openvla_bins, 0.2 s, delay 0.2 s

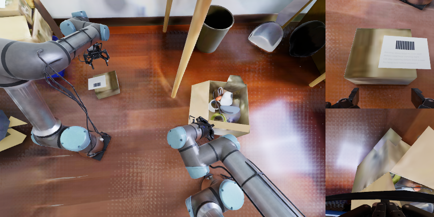R 253 92 794, 67 -6 74, -44 -84 33, 0. L -416 -277 1025, 12 75 65, -94 30 -18, 88. Camera 976, 6 -38 -92

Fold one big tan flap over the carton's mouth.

131 122 133 125 122 129 0 128 128 128 128 128 128 255
